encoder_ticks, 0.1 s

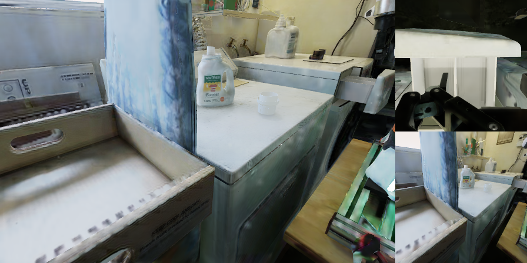R joints -46 2 -21 -119 -8 118 -63, 183 -504 137, -17 0 -99, 0 100 0, 88. Camera 60 645 258, 67 -59 -46, -67 -74 -2
1527,2070,1810,693,1956,3385,1332,88

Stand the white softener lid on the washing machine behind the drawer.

1546,1973,1835,607,1919,3370,1412,87
